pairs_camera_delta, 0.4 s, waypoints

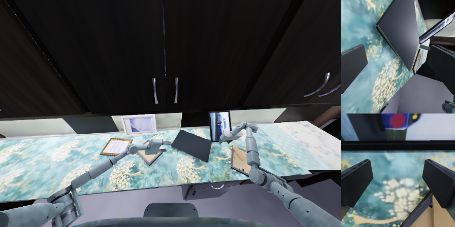R 525 281 934, -1 65 76, 100 -4 5, 74. L -28 289 828, 81 18 57, 46 -78 -42, 88. Base. Camera 858, 0 -77 -64

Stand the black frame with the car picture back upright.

R: position x=-1 y=+7 z=+11 rotation rx=-1.4 ry=-0.1 rz=-0.1 grip=-7 | L: position x=+0 y=+0 z=+0 | base forward=+0 left=+0 turn_left=+0.0
